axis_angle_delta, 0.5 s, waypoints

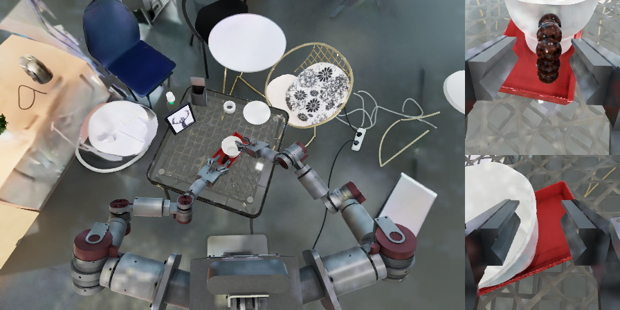R 576 -26 83, 58 46 -67, 48 -86 -18, 34. L 479 66 75, 70 -42 -57, -52 -86 -1, 43. Camera 35 24 1286, 36 0 -93, -2 -100 -1

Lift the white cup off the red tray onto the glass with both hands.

right position: -0.2 0.4 0.0; gripper: 1.8
left position: 0.0 0.0 0.0; gripper: 2.6
